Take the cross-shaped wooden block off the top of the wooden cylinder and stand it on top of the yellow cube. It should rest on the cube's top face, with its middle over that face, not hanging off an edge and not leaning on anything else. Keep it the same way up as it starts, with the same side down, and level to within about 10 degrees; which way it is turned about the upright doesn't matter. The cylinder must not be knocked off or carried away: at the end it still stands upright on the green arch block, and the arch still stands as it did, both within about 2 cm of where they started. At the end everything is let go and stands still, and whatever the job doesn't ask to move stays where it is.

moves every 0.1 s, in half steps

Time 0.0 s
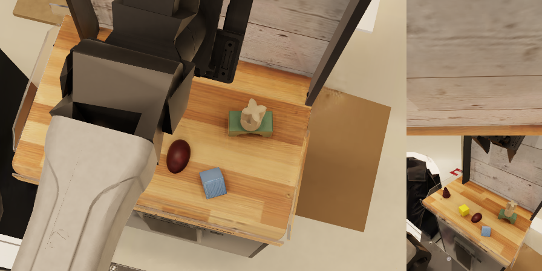C574 R495644320517571569597501474074

R514510482498492499493
R530522465494484500493
R555548432487468499500
R568576405480456500500
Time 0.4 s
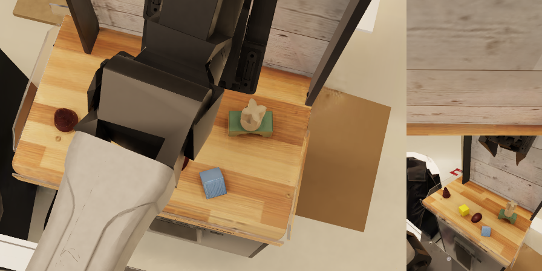C574 R504645314516570570598499478067

R564602390475442503500
R551612389472432504500
R527606409476432505500
R513602427479436509500
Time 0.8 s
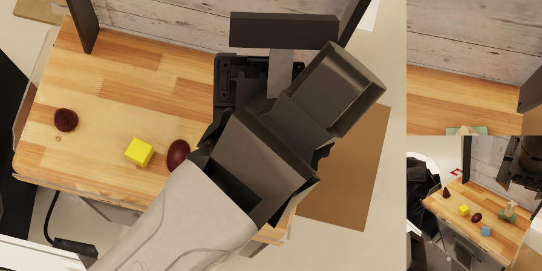C574 R518657298504577563600496498067

R496582446485446509500
R491566459489456511500
R483544473494470510500
R479534483494480510500
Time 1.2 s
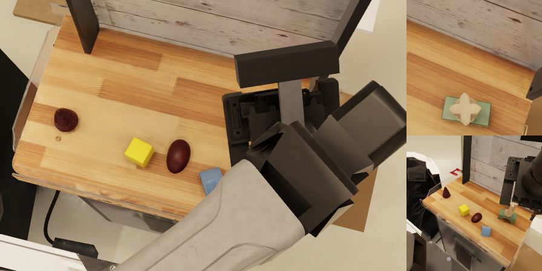C574 R521664294493580560599497516067

R477526488495488511500
R479524489495494511500
R479524489495496513500
R479524489495496513500
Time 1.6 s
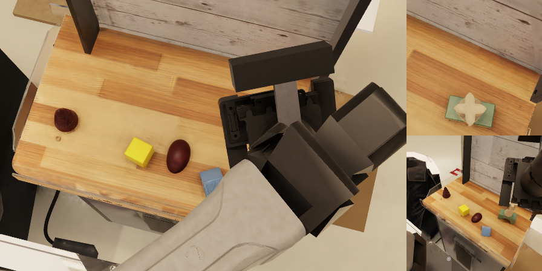C574 R520664293490580560598497520067

R481522488495498511500
R487518490494500508500
R493508495
hold
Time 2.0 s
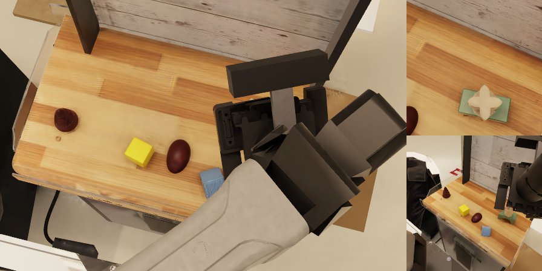C574 R517667292486581557598502521067

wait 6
R504498502
R504498502
R504498502
R501504522
R499510543
R499522569502502496500
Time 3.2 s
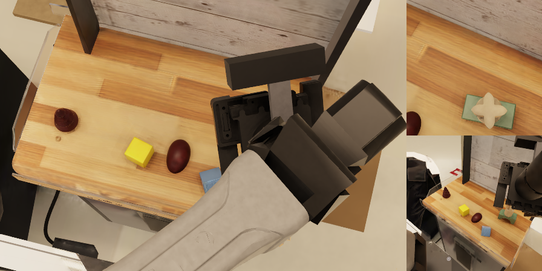C574 R516668295484581556598504521067

R504530584502506494500
R509534577503508493500
R513538566503510493500
R514534545503508493500
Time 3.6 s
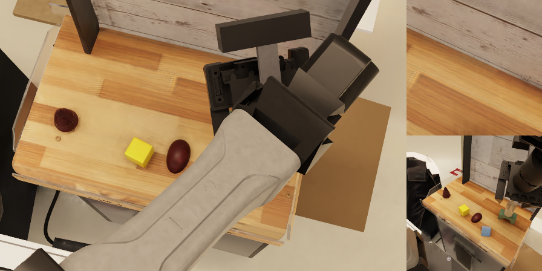C574 R515674306485581557598503521067

R512532533502508494500
R510524522502506494500
R509518515
R505514509
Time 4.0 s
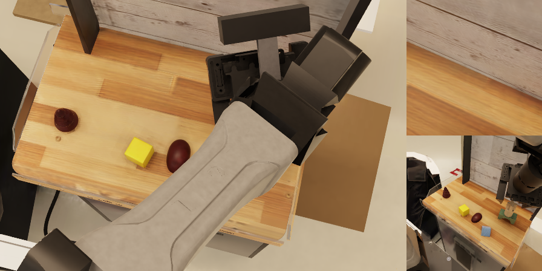C574 R516676310487580558598502518067

R505510504
R502510501
R502510501
R501510498
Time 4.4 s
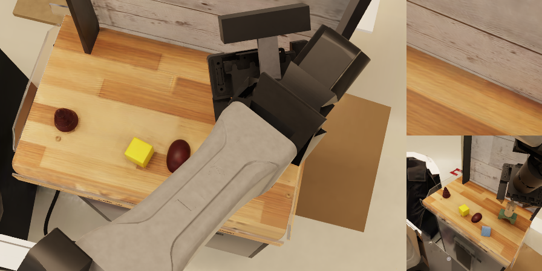C574 R516677310488580559598501518067

R501510498
R501506498
hold
hold
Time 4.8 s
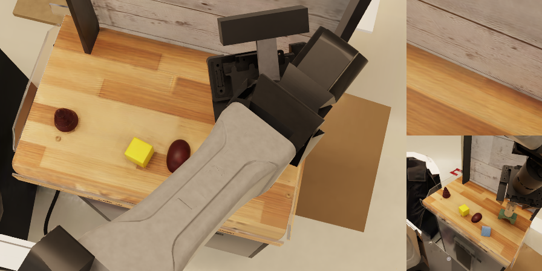C574 R516678310489581558598501518067

hold
hold
R498500499499498502460
R498500499499500502460
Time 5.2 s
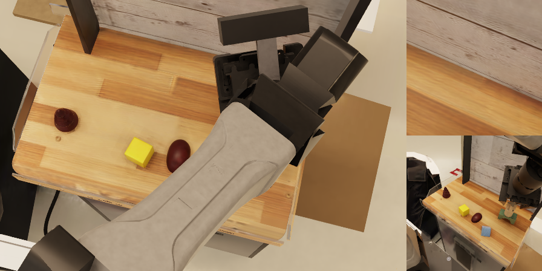C574 R516678310489581558598501518042

R498500499499500502460
R498498499500500500468
R500498500500500500471
R500498500500498500471
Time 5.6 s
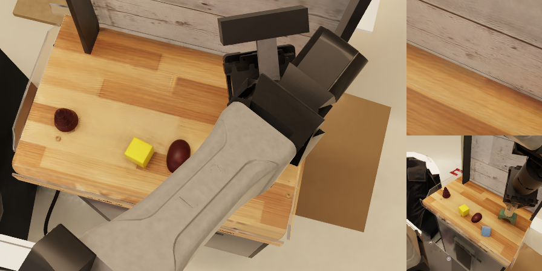C574 R516678310489581558598501518030

R498498499500500500471
R498488499
R498478499
R494460493
R489442485
R461442469503504499490
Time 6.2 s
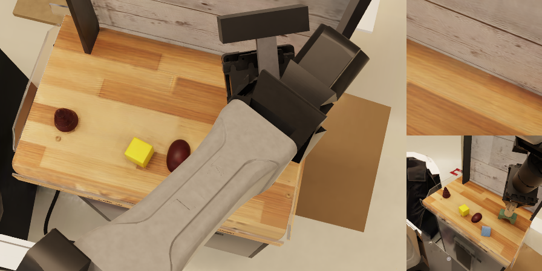C574 R515675308488582557598502518030

R432448454503508497490
R401472437503512499490
R381500422497516503490
R379516417494520504490
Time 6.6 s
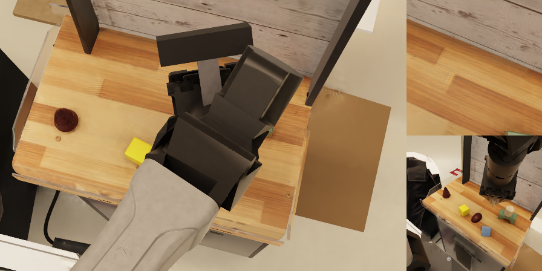C574 R499670300491580559599499516030

R384516419494522504490
R406512430497524503490
R426510439497526503490
R453510452495526502490
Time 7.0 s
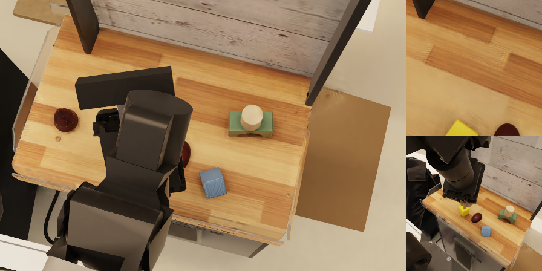C574 R481671290493579560599499513030

R469512461495524502490
R489510474495520502490
R500508480495516502490
R505506487496512500490
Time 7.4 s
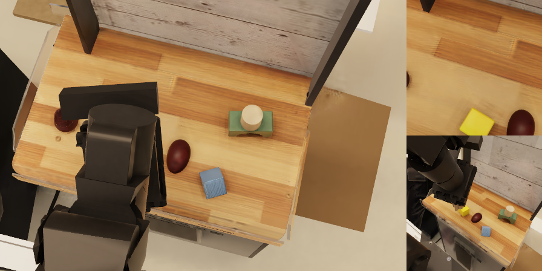C574 R478672287496580560600500507030

R504504491497508501490
R503504493
R501504492
R501504492
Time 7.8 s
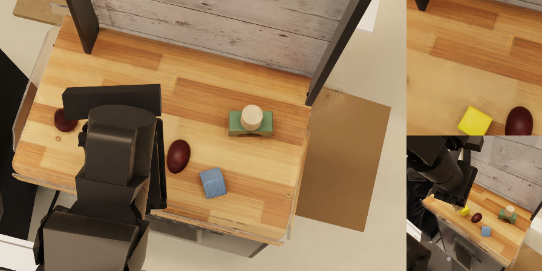C574 R478672287497580559600500504030

R500502494
hold
hold
hold
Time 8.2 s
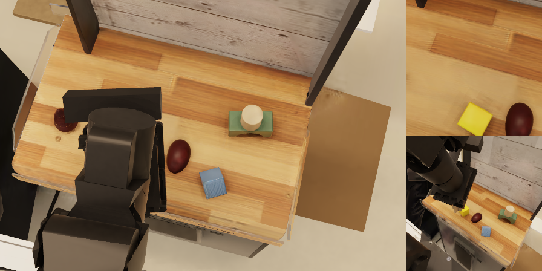C574 R478672286498581559600500504030

hold
R500496522
R497494542
R496498572
R496496598507498499490
R500502593514500497490
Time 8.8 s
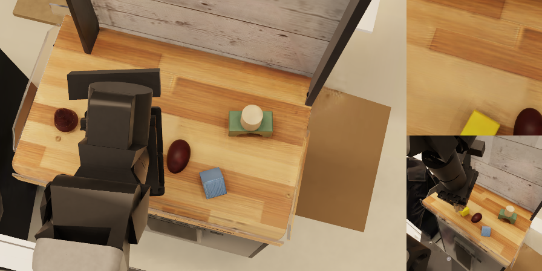C574 R477678291496586551600502505030

R502512577519502497490
R505512556521502496490
R503524538516500498490
R501522529512500498490
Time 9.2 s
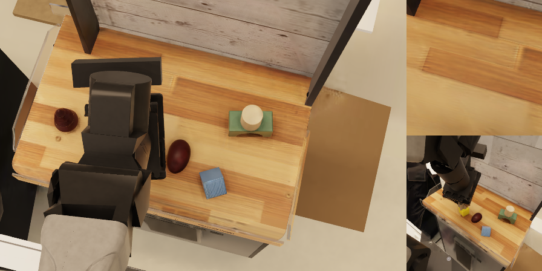C574 R477682296497583555600501504030

R501514529510500498490
R502506531512500498490
R501504529509498499490
R501502524509498499490
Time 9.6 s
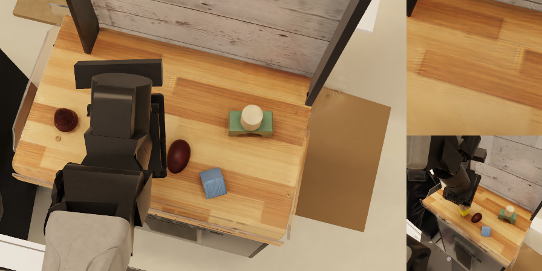C574 R478684298498583556600500503030

R500502522507498499490
R500500520507498499490
R499498517
R500498515
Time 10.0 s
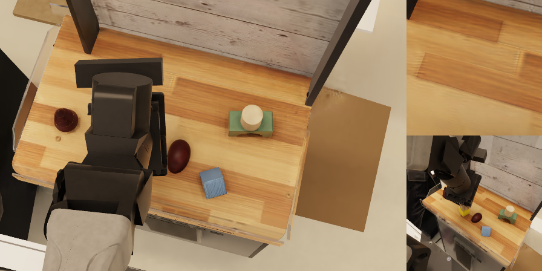C574 R478684298498582557600500503030

R498498514
R498498514
R499498513
R501498509
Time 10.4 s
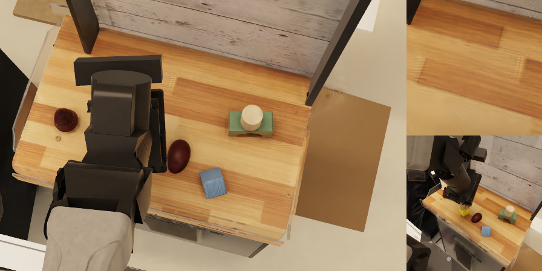C574 R477684300498581558600500504030

R500498504
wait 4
R501502498
R501506498
R499506497499500502526
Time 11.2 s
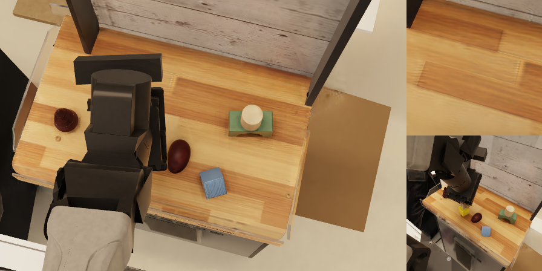C574 R478684300498581559600500504030

R501506498499500502526
R500502500500500500525
R502502501500500500505
hold
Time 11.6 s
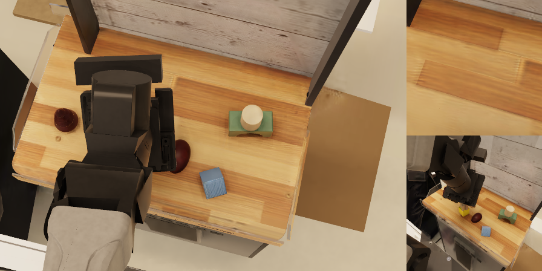C574 R478685300498581559600500504055

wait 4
R499488497
R499476493
R499448482
R500422470
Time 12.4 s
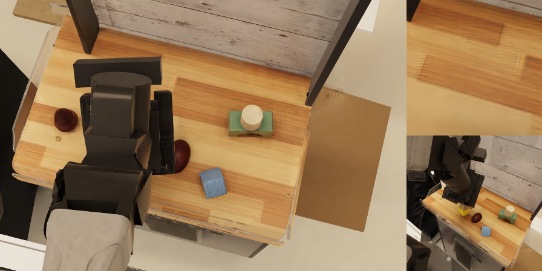C574 R477683299498581558600500504055

R503400447
R504400419
R501430400493500501500
R497458394488498504500
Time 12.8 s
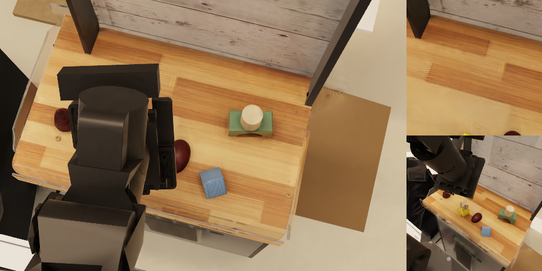C574 R479667291500577564600498503055

R493486419483498504500
R492496447485498505500
R490494472490496504500
R494488484
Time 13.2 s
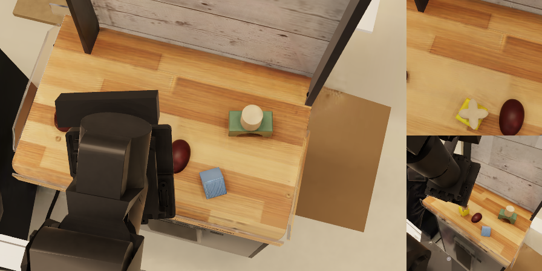C574 R479667284499580560600498503055

R495486491
R496484494
R497486497
R497492497
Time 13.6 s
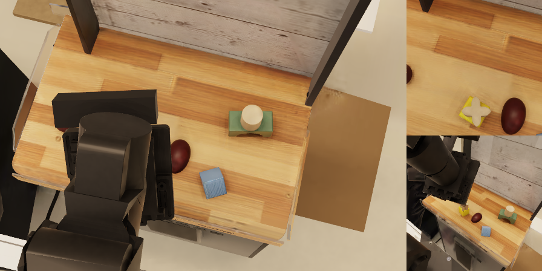C574 R478666283498580560600499504055

R499498497
hold
hold
hold
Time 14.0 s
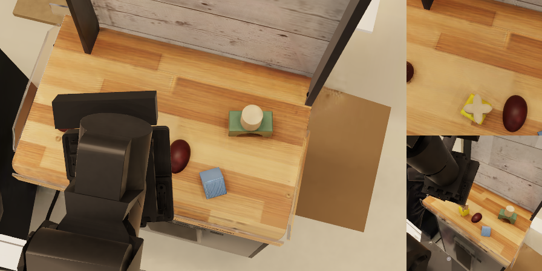C574 R478666283498581559600500504055

hold
hold
hold
hold
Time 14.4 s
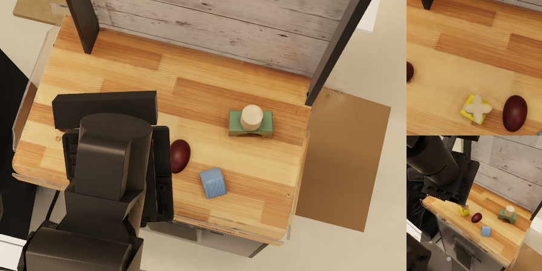C574 R478666283498581559600500504055

hold
hold
hold
hold
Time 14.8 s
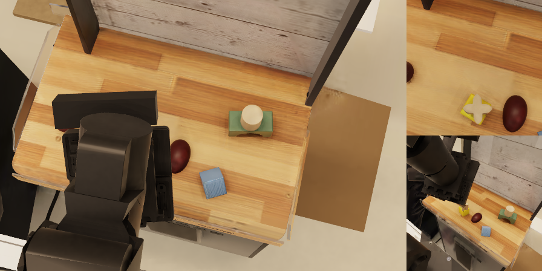C574 R478666283498581559600500504055

hold
hold
hold
hold
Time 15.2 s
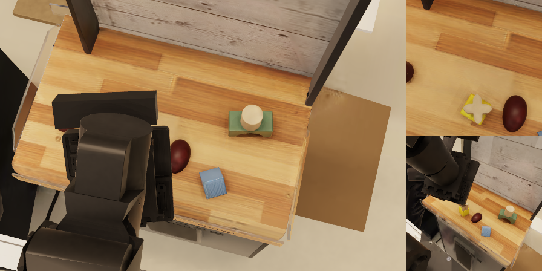C574 R478666283498581559600500504055

done
